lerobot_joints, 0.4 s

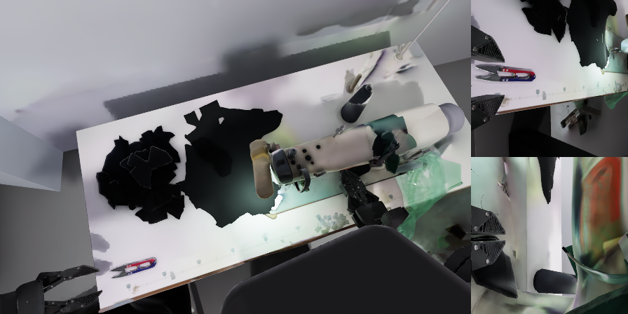R joints 53 -19 -1 -102 -18 -29 -3, 262 -334 32, 96 0 -27, 0 -100 0, 9. L joints 16 93 -43 -77 37 -56 -49, 189 397 85, -1 -77 -64, -100 1 0, 45. Camera 157 47 823, 31 -10 -95, -30 -95 0
{"right_j1.pos": 52.8, "right_j2.pos": -18.9, "right_j3.pos": -1.3, "right_j4.pos": -102.3, "right_j5.pos": -17.8, "right_j6.pos": -29.4, "right_j7.pos": -3.5, "right_grip.pos": 8, "left_j1.pos": 16.4, "left_j2.pos": 93.4, "left_j3.pos": -42.9, "left_j4.pos": -77.2, "left_j5.pos": 37.5, "left_j6.pos": -56.0, "left_j7.pos": -49.0, "left_grip.pos": 41}

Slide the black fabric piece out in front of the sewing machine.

{"right_j1.pos": 60.9, "right_j2.pos": -17.8, "right_j3.pos": 1.5, "right_j4.pos": -96.3, "right_j5.pos": -15.3, "right_j6.pos": -43.4, "right_j7.pos": -4.8, "right_grip.pos": 0, "left_j1.pos": 16.4, "left_j2.pos": 93.4, "left_j3.pos": -42.9, "left_j4.pos": -77.2, "left_j5.pos": 37.5, "left_j6.pos": -56.0, "left_j7.pos": -49.0, "left_grip.pos": 41}
